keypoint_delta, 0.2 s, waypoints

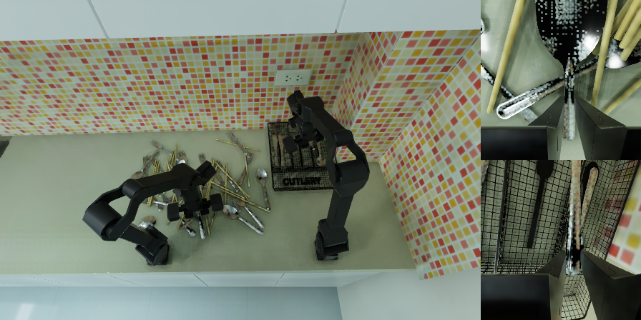R 248 787 562, 34 93 13, 90 -36 23, 12. L -173 879 311, 5 98 -21, 97 0 23, 8. Camera 896, -2 84 53, 100 3 0

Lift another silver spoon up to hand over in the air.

R532513500513495503492503497 L501500501492501498506501500
